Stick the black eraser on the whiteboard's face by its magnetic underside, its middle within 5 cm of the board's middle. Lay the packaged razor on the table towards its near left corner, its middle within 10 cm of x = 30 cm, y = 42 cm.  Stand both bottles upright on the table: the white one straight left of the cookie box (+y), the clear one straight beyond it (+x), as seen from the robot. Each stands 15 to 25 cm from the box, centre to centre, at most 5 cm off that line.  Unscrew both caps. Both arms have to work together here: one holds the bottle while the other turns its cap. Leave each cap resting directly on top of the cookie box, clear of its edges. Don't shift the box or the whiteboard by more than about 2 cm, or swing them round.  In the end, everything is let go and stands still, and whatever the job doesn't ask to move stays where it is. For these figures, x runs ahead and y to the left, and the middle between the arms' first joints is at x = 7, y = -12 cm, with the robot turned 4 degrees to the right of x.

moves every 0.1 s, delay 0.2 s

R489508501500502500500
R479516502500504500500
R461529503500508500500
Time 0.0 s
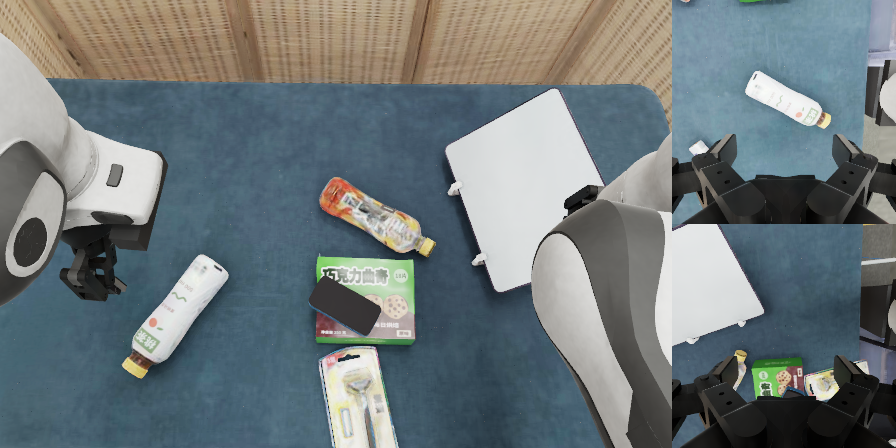C568 R563639288499600501486501401085e548555170 L438642301498600498489497401085e425555185

R447541504499510500500
R437552504499512500500
R433557504498514500500
R432559504498515501500
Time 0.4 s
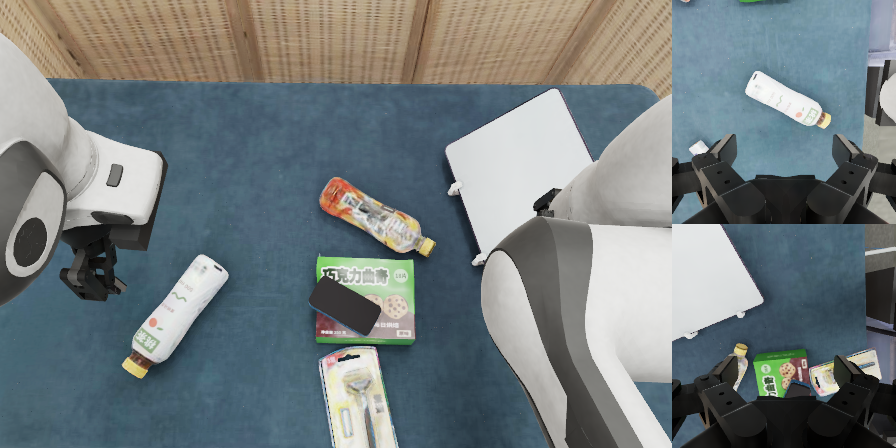C568 R553645290500600502480502402085e548554172 L438642301498600498489497401085e425555185

R432559504498515501500
R433557505498515501500
R434556505498515501500
R438551505498514501500
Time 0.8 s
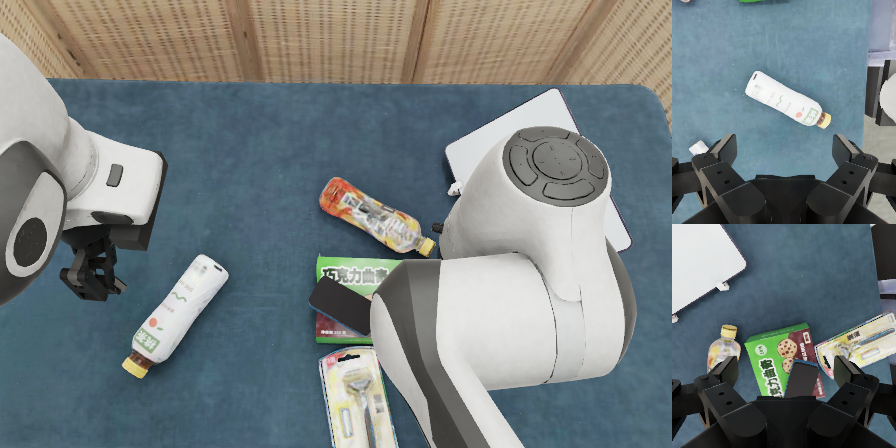C568 R533660292501600502467502405085e546551181 L438642301498600498489497401085e425555185

R441547505497514502500
R448539506497513502500
R453533507497512502500
R462527507497510502500
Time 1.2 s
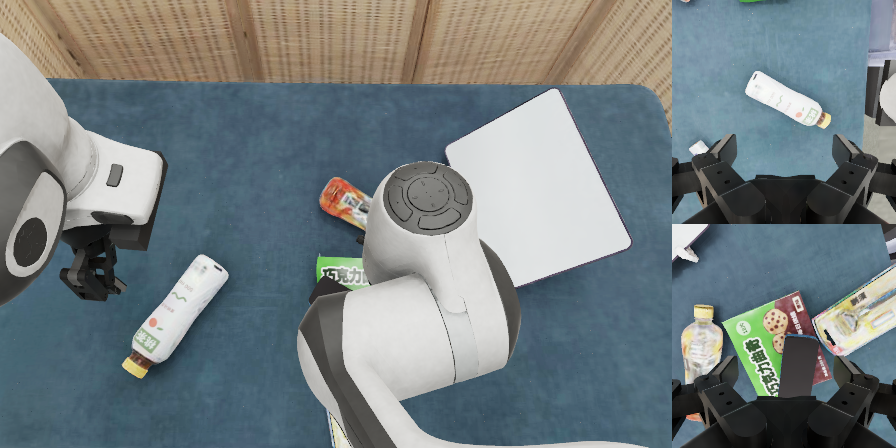C568 R516674293502600502456503410085e544548196 L438642301498600498489497401085e425555185

R469522507498508501500
R481516506498505500500
R490511505499503500500
R496507505
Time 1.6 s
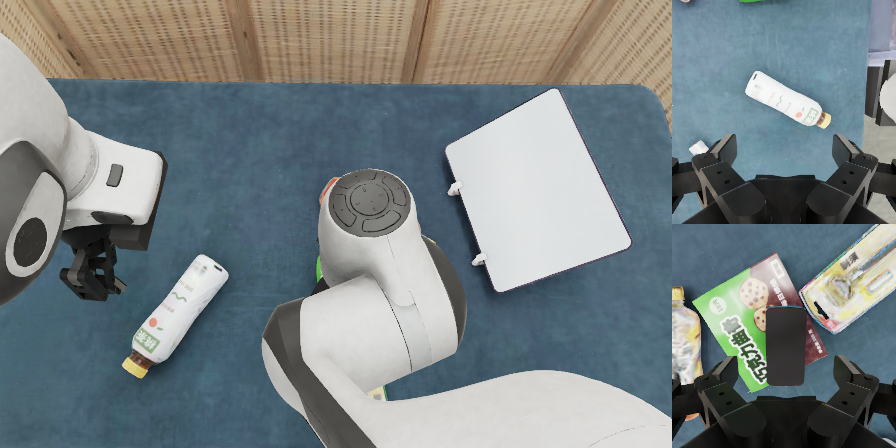C568 R505680294500600501448500415085e542547207 L438642301498600498489497401085e425555185

R499505505
R500504504
R500505503
R500505502
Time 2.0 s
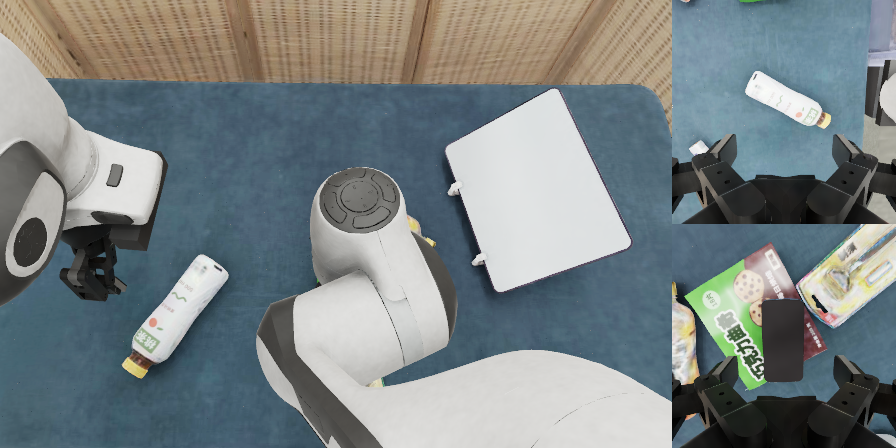C568 R503681295499600500447499415085e542548210 L438642301498600498489497401085e425555185

R500505502
R500505502
R500505502
R500505502
R500505502
R500503502
R499502502
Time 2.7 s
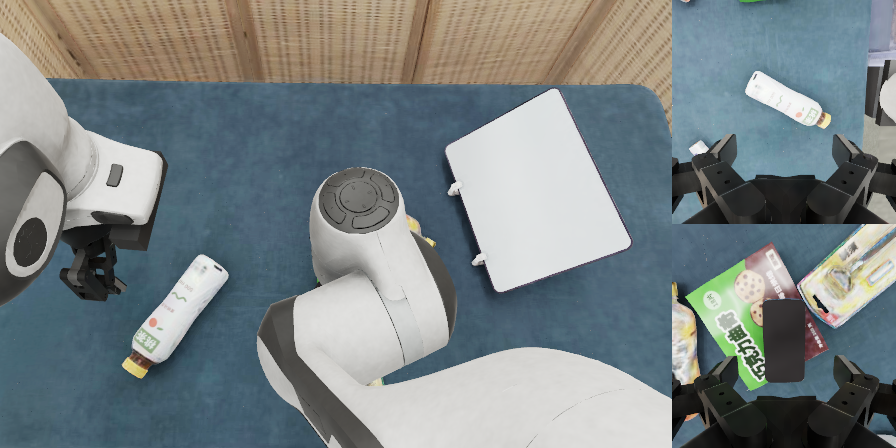C568 R503682295500600500446500416085e542548210 L438642301498600498489497401085e425555185

hold
hold
hold
hold
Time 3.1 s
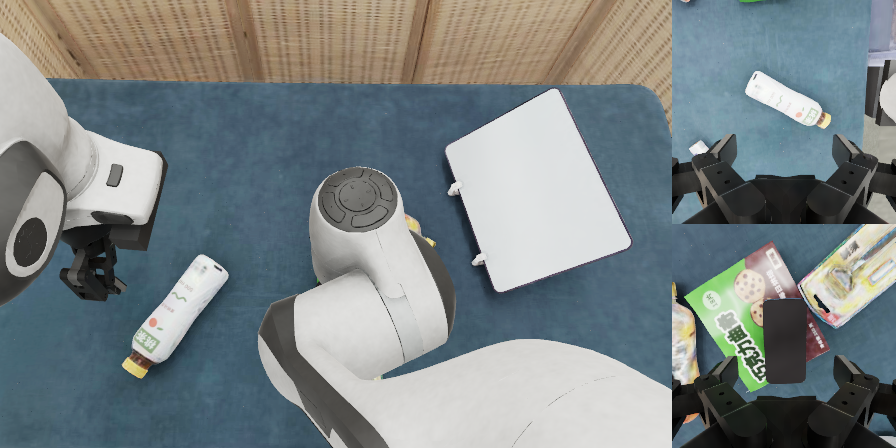C568 R503682295500600500446500416085e542548212 L438642301498600498489497401085e425555185

hold
R501513500
R501526499
R502537498
R502543495
R503539495
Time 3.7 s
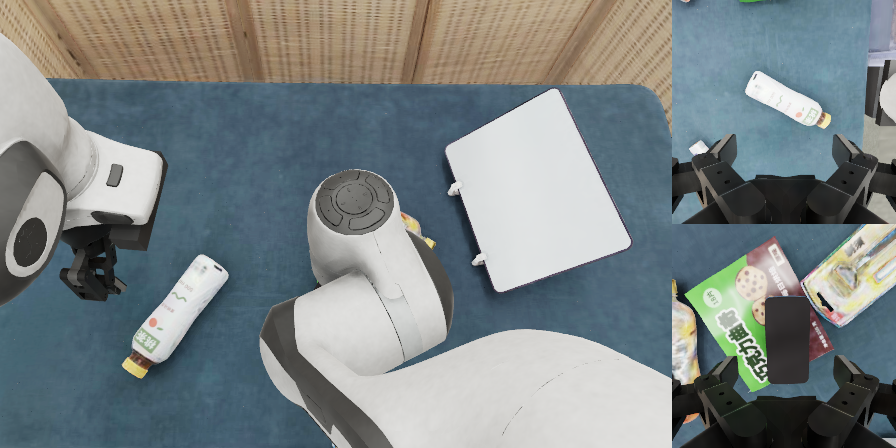C568 R503685296500600501446501416085e542548215 L438642301498600498489497401085e425555185

R502533495
R502525496
R502521497
R503514498
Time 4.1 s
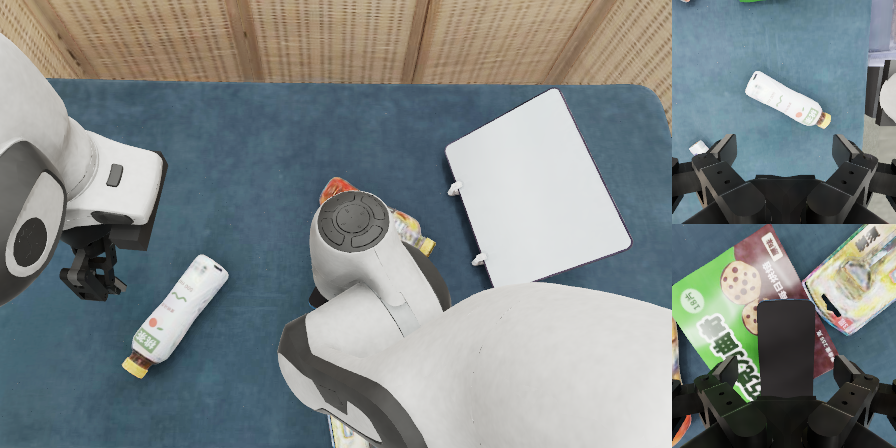C568 R503697295500600500446500416085e543550227 L438642301498600498489497401085e425555185

R504508499
R504504500
R504501501
R504500501500500499460
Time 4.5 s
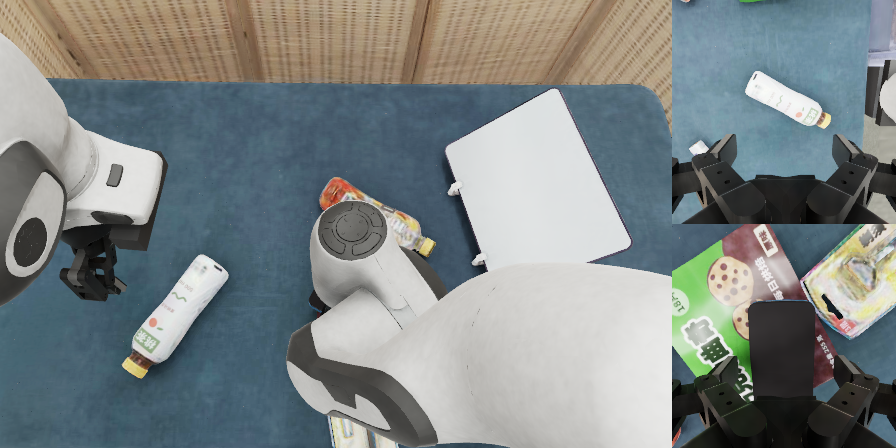C568 R502700295499600500446499416085e544551231 L438642301498600498489497401085e425555185

R504500501500500499460
R504500500500500499460
R504500500500500499460
R504500500500500500460
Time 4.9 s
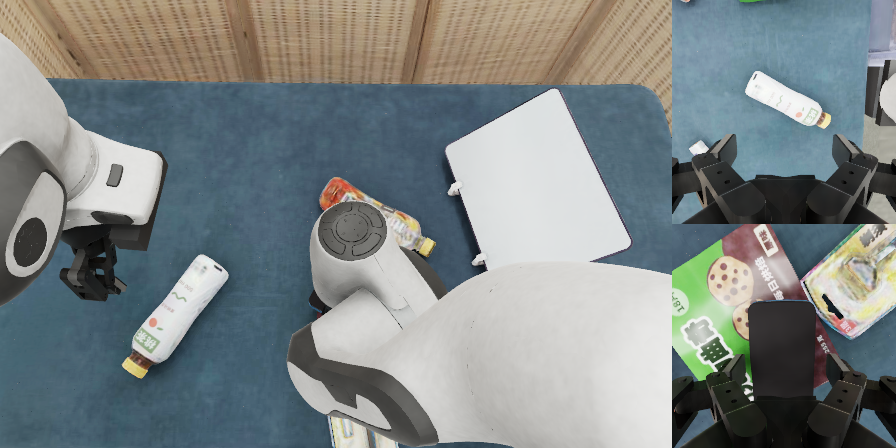C568 R502700295500600500446500416063e544552232 L438642301498600498489497401085e425555185

R504500500500500500460
R504500500500500500460
R504500500500500500460
R504500500500500500460
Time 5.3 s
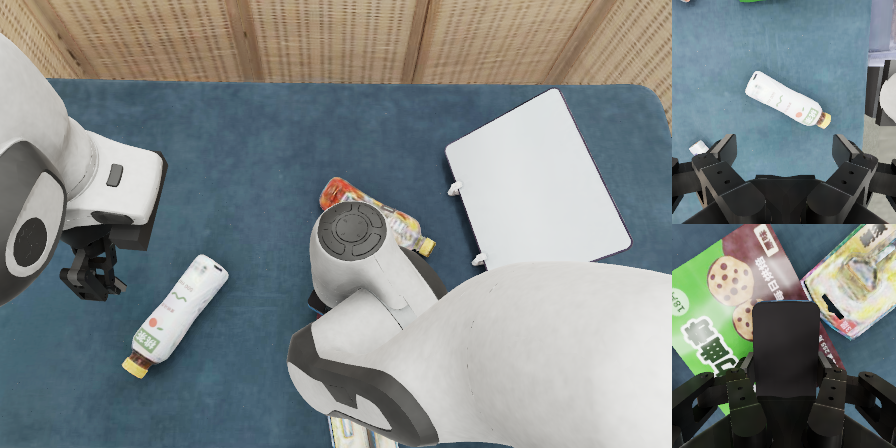C568 R502700295500600500446500416050e544552232 L438642301498600498489497401085e425555185

R504500500
R503500500
R502500499
R501500498
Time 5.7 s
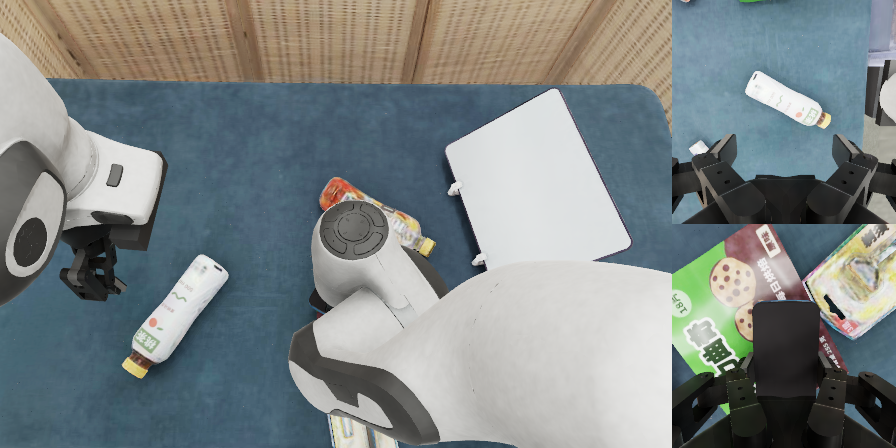C568 R503700295500600500446500416050e544552232 L438642301498600498489497401085e425555185

R500487498
R500474498
R503456499500499498490
R506441499500498496490
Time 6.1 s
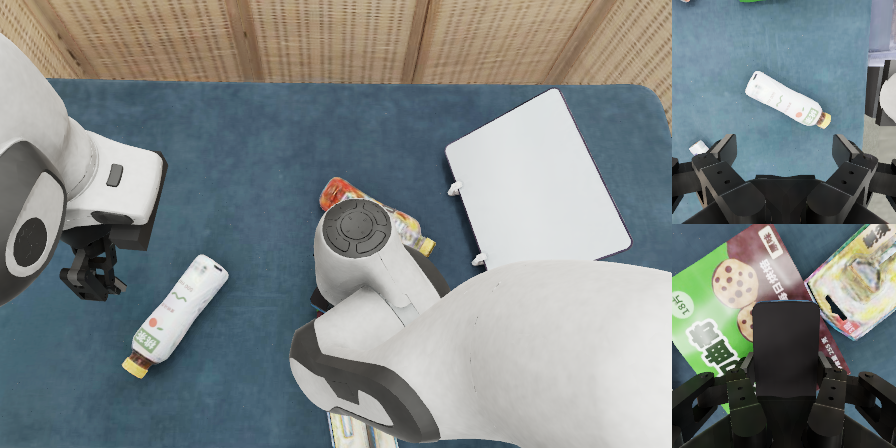C568 R503700296499600500446499416050e544551230 L438642301498600498489497401085e425555185

R516440506501496493490
R525444512501495490490
R540459522501493486490 L510507494500505500500
R554473531500491482490 L520514488500509500500
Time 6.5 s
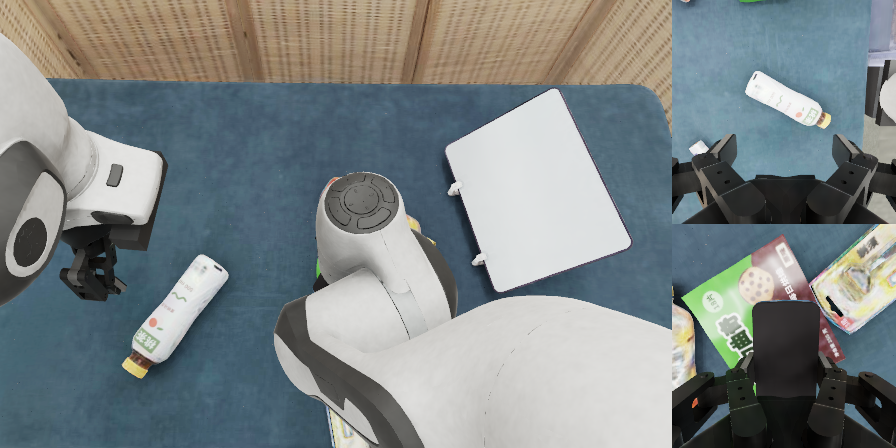C568 R505687298501600500447501415050e543549220 L438642301498600498489497401085e425555185

R566483539499490479490 L535525479500517500489
R570489544498489478490 L546534472501522499489
R569491547498489478490 L555541465501527498484
R567493549498489478490 L559544461501529497492
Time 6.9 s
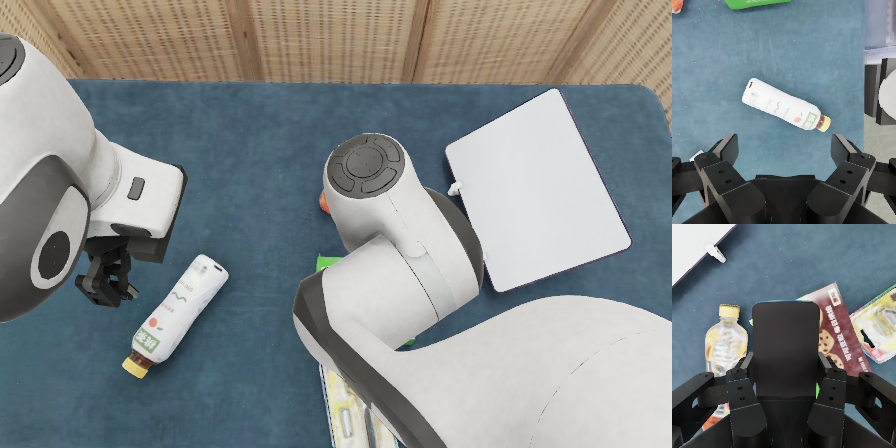C568 R521679307518598503457511411050e544548215 L443646298497600497480496402078e424555185

R566493550498489478490 L560546459501530497486
R565493551499490477490 L560546458502530497492
R564493550499490478490 L560546459502531498486
R562494550500491478490 L559546459501531498492
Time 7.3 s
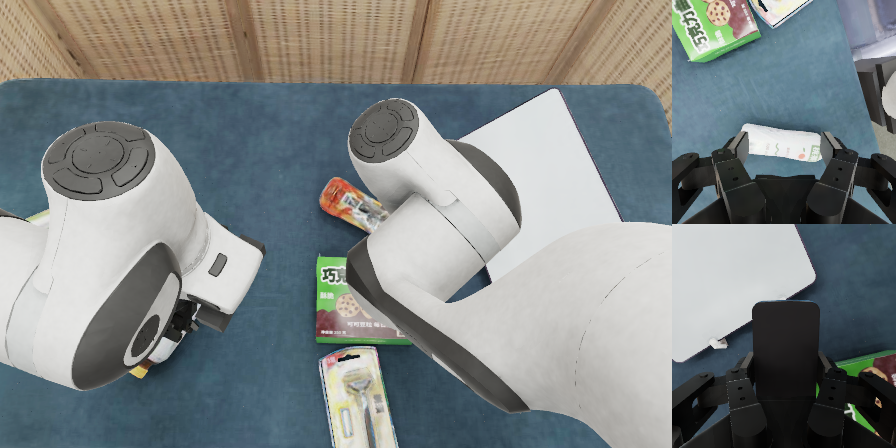C568 R543676319538592507472518406050e547549223 L460658288497600497453496412062e419555185

R557499545500493481490 L559547461500531498487
R552504540500495484490 L559548462499530498493
R543511532500497488490 L557550464498530499488
R537516526501499491490 L556551464498529499494
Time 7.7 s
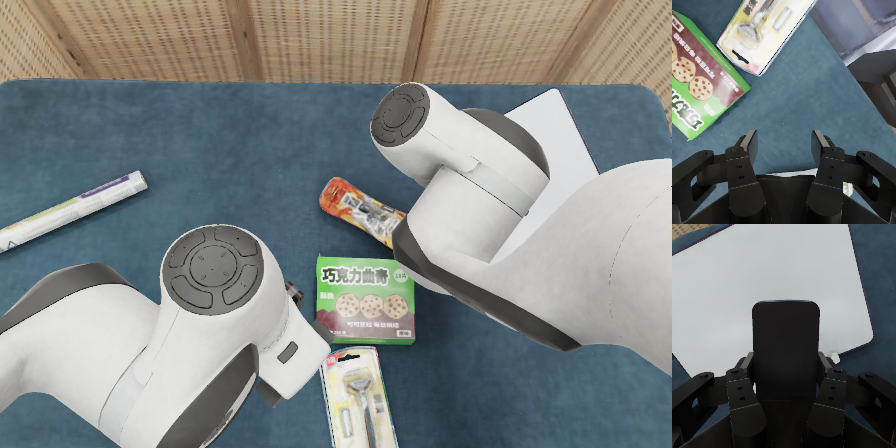C568 R562676331555583511487522403050e552552233 L478669276498600501429500430046e415554189

R528517519501500493490 L553551466497528500491
R521516515501501495490 L551552467497526500500
R512509511502501497490 L547550471496524500494
R507503510502501498490 L545548474496523500500
